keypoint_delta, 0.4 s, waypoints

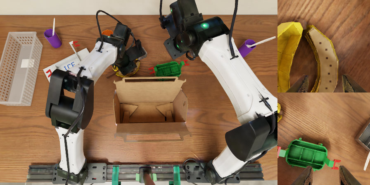R 138 569 378, -3 89 46, 84 -23 49, 31. L -36 739 376, 26 95 16, 53 0 -85, 39. Camera 788, 1 94 33, 100 -1 0

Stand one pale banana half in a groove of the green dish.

R500500500504499502497501498 L500517495500501493494503500
